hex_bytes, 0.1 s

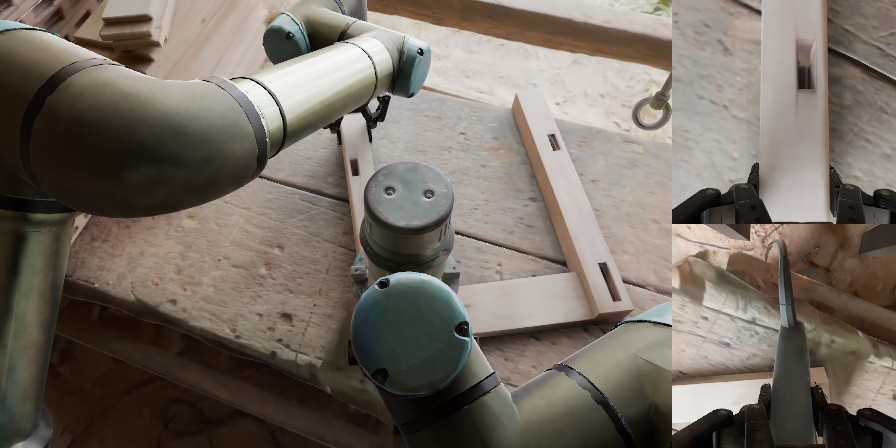R 44 605 182, 6 97 25, -100 6 2, 35. L -24 739 644, 2 99 -15, -100 0 -10, 52. Camera 768, -7 85 52, 100 8 0

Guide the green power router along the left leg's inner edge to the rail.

8067FF7FE800800800FEE800800800800800800DEE
